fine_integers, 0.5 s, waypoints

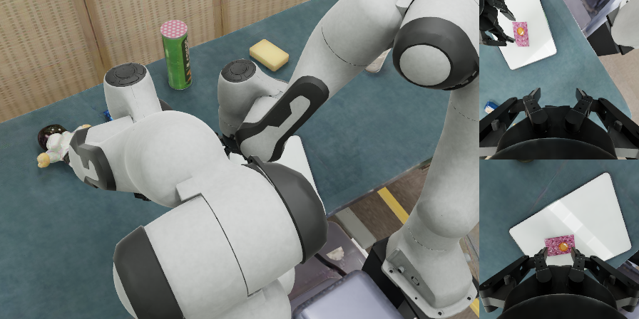R 376 38 68, 1 0 -100, -68 -73 -1, 52. L 340 262 184, 1 0 -100, -83 56 -1, 76. Camera -293 346 1121, 52 -24 -82, -42 -91 0
37554,3752,6767,-29202,11545,-172,5222,33977,26154,18399,-14729,27657,-23,7580

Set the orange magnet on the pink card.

36686,3179,10653,-29339,11366,42,5221,33977,26153,18399,-14743,27658,-33,7593
